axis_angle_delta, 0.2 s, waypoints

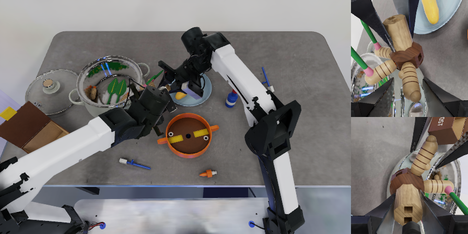R 402 40 179, -11 71 -70, 8 70 70, 26. L 349 82 182, 75 -3 -66, -61 -42 -67, 35. Camera -3 3 739, 47 0 -88, -2 -100 0

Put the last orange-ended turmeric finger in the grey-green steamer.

right position: 0.0 0.0 0.0; rotation: -0.99 0.02 -0.12 0.1; gripper: 0.0
left position: 0.0 0.1 0.0; rotation: 0.11 -0.98 0.15 0.6; gripper: 0.0
